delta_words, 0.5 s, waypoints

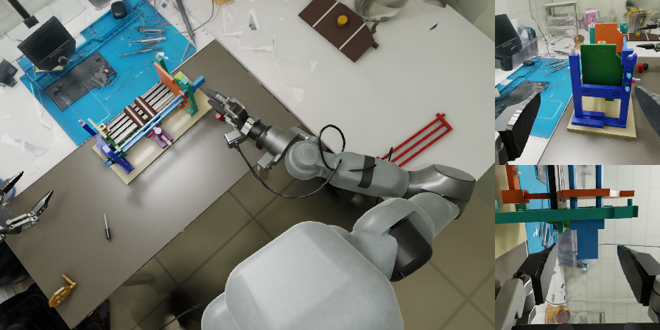R -97 936 440, -78 4 62, -1 -100 5, 56. L -480 866 195, 51 19 84, 86 0 -52, 80. Camera 1074, 0 96 26, 100 0 0

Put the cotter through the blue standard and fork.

R right 68 up 56 away 32 tipnear 26 ccw 17 tipleft 2 open 24 L right 50 down 60 near 60 tipnear 11 ccw 20 tipleft 3 close 10
